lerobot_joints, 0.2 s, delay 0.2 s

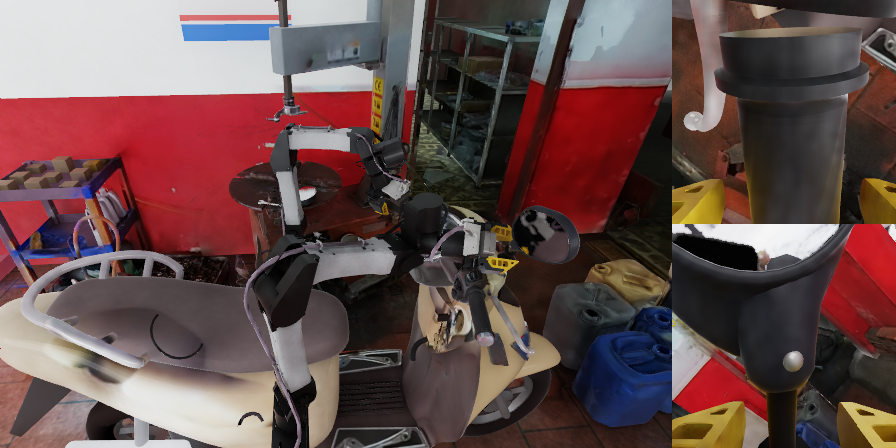R joints 25 86 71 21 47 41, 452 -231 386, 93 -37 6, -22 -67 -71, 38. L joints -15 85 86 -67 -7 48, 333 239 228, 43 1 -90, -79 -48 -38, 57. Camera 57 -787 817, 8 84 -53, 100 -9 0
{"right_j1.pos": 25.1, "right_j2.pos": 86.1, "right_j3.pos": 70.6, "right_j4.pos": 20.6, "right_j5.pos": 47.0, "right_j6.pos": 41.5, "right_grip.pos": 41, "left_j1.pos": -15.5, "left_j2.pos": 84.7, "left_j3.pos": 86.4, "left_j4.pos": -67.1, "left_j5.pos": -6.5, "left_j6.pos": 47.5, "left_grip.pos": 61}

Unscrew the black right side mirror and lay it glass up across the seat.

{"right_j1.pos": 24.6, "right_j2.pos": 86.0, "right_j3.pos": 71.1, "right_j4.pos": 20.9, "right_j5.pos": 46.1, "right_j6.pos": 42.1, "right_grip.pos": 40, "left_j1.pos": -14.7, "left_j2.pos": 83.7, "left_j3.pos": 85.0, "left_j4.pos": -66.4, "left_j5.pos": -5.6, "left_j6.pos": 47.5, "left_grip.pos": 60}
